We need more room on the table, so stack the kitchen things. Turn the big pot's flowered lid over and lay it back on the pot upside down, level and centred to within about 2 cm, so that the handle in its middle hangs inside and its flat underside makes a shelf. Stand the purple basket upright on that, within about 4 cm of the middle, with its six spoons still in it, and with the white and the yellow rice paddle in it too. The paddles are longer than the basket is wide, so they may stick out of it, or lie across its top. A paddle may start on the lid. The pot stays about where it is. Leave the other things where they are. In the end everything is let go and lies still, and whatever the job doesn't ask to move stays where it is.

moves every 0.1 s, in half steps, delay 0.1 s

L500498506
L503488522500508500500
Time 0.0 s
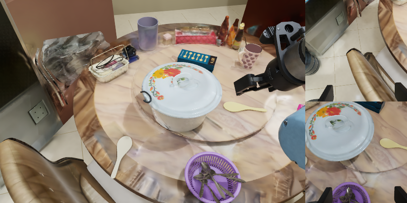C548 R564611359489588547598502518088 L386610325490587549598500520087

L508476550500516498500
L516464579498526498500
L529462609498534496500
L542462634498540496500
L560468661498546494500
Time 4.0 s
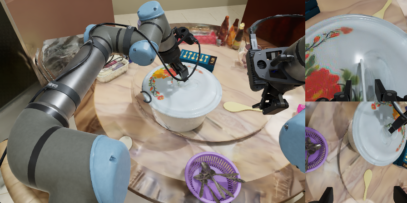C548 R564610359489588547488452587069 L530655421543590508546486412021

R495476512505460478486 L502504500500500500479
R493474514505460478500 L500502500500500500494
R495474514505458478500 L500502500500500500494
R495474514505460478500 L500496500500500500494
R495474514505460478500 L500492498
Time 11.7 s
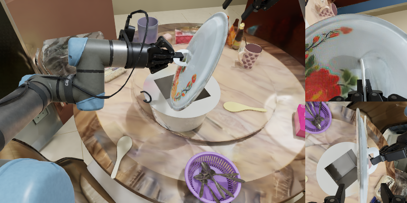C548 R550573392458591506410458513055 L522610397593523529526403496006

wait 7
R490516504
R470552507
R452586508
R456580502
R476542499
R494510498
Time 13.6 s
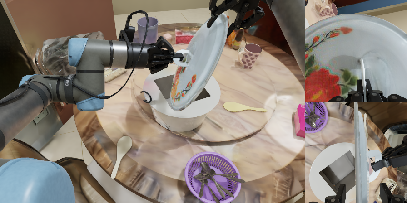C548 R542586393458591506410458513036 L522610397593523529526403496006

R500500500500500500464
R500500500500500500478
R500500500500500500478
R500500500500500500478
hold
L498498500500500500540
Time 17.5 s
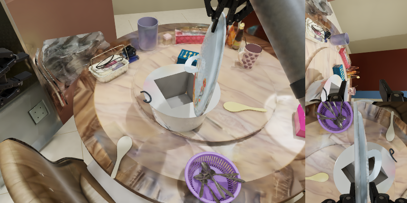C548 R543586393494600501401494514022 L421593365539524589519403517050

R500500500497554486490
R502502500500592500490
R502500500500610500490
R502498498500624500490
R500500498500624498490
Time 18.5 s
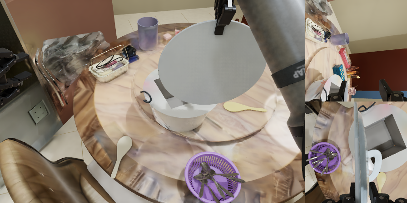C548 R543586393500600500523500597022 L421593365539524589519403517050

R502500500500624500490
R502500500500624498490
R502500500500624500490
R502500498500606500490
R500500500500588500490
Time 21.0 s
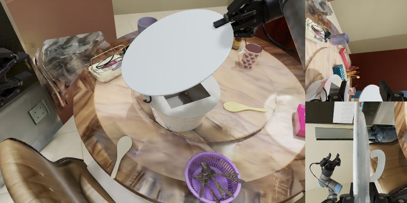C548 R541585392406531484531595505022 L421593365539524589519403517050

R500496502492500542490
R500496502494500542490
R502498502497500526490
R500500500499500512490
hold
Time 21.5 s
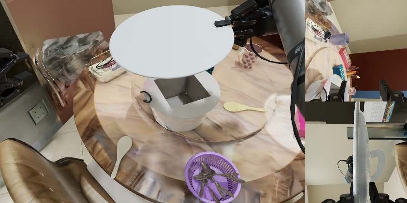C548 R541584393402506483506600501022 L421593365539524589519403517050

hold
hold
hold
R507528522
R526602575
R550704634
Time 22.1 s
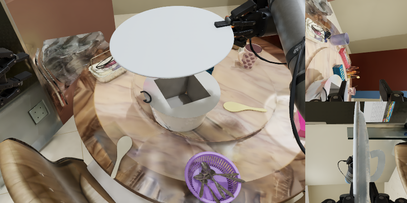C548 R542590397402506483506600501022 L421593365539524589519403517050

R572788663
R551706606
R552712584
R549706564
R553718562500500500476
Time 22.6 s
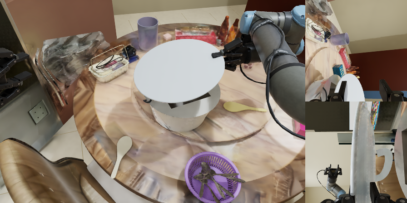C548 R555644423402506483506600501024 L421593365539524589519403517050

R525604523500500500476
R508526504500500500477
hold
hold
hold
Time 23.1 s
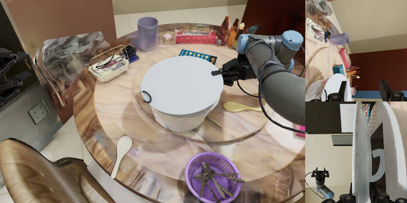C548 R558657426402506483506600501022 L421593365539524589519403517050

R508508502
R516518505
R516520505
R510524504
R502528500
R502522500
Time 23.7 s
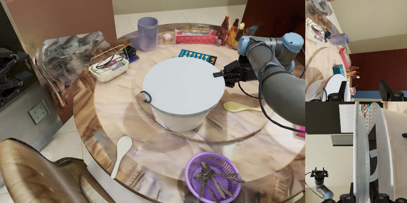C548 R561661427402506483506600501022 L421593365539524589519403517050

R500508498503500486514
R500494500505500472510
R498488498506500462520
R494484498506500462512
R492488496506500464518
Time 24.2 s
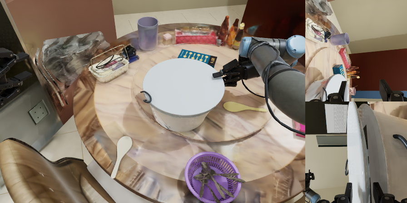C548 R561661427405526484525597504042 L421593365539524589519403517050

R492488496506500464509
R490492496506500464519
R488492497506500462510
R486496497506500462518
R486498497506500462509
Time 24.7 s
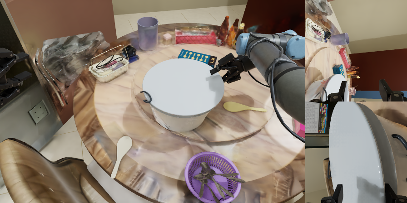C548 R558660427418556486555583509066 L421593365539524589519403517050

R500498498505500476508
R514498501502500490500
R526498505
R528500505
R518500503
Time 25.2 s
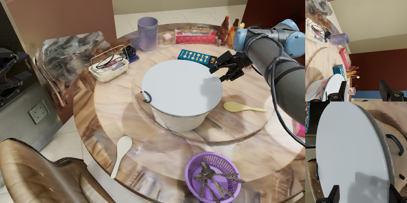C548 R561659427422562487561579510070 L421593365539524589519403517050

R518502503
R516502503
R520502503
R516498501
R516496503
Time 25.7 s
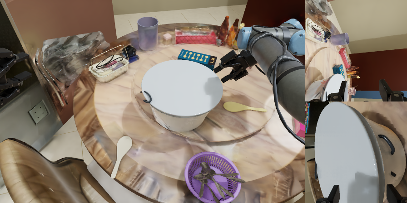C548 R565659428422562487561579510070 L421593365539524589519403517050

R514494503
R512494503
R514488501
R518484501
R522480503500500500468
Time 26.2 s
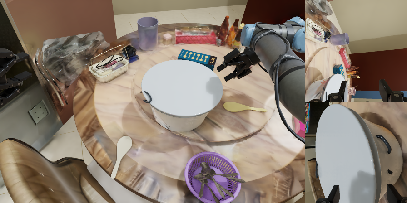C548 R569656428422562487561579510069 L421593365539524589519403517050

R520480503500500500468
R514486503500500500470
R506496500500500500487
hold
hold
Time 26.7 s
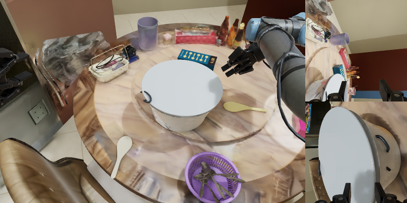C548 R571654429422562487561579510038 L421593365539524589519403517050

hold
hold
R498500490502498498500
R490500464504492492500
R481500427509482482500
R475502389513472473500
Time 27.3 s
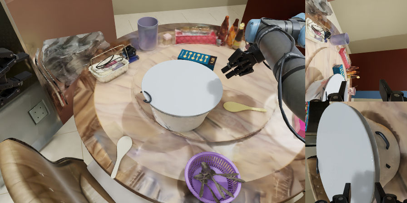C548 R569655423426565485564576514038 L421593365539524589519403517050

R477508361516464465500
R486516340518460461500
R500526330520458459500
R514534327522460459500
R526540339522462461500
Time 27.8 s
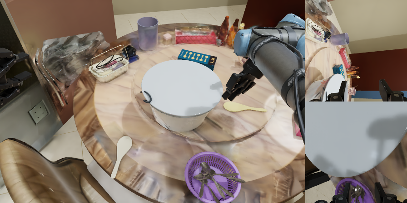C548 R568660384458588478574547548038 L421593365539524589519403517050

R533542356520464463500
R536540380517468469500
R532534408513476475500
R523522445509486486500
R509510478506494494500
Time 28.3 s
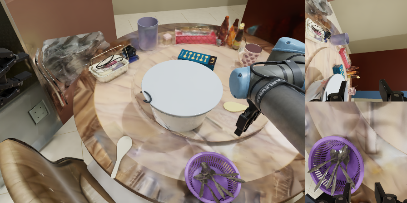C548 R575667362480596482570527566038 L421593365539524589519403517050

R502502496
hold
hold
hold
R496518500
R484566499
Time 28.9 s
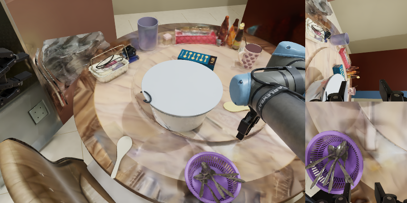C548 R575668362481597483570526567038 L421593365539524589519403517050

R472626493
R463668480
R466674464
R472650453
R482600461
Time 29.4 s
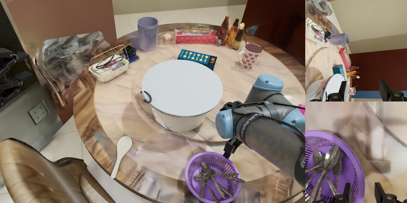C548 R568701356481597483570526567038 L421593365539524589519403517050

R491546478
R498510494
hold
hold
hold
R500498500500500500462
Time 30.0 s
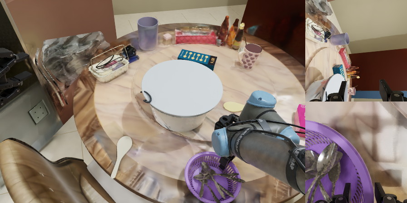C548 R567706354481597483570526567037 L421593365539524589519403517050

R500498500500500500462
R500498502500500500464
R500498502500500500481
R500500502500500500495
hold
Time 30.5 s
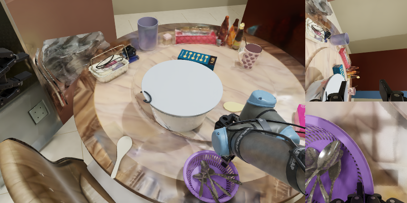C548 R567706354481597483570526567004 L421593365539524589519403517050

R500496500
R500490500
R500480500
R500474502
R500482502
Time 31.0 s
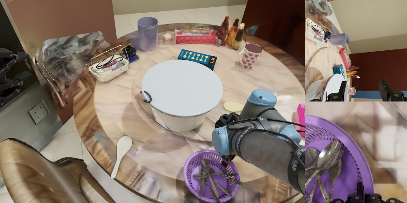C548 R567703354481597482570526567004 L421593365539524589519403517050

R500492500
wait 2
R498490506
R495460520
R492418540
R488374553
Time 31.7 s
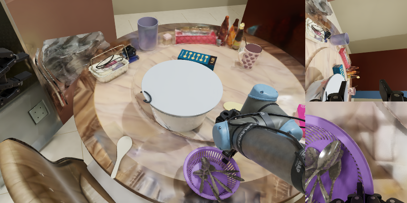C548 R567696357481597482570526567004 L421593365539524589519403517050

R488344553
R490326541500498500496
R491322526
R494334510
R498364500
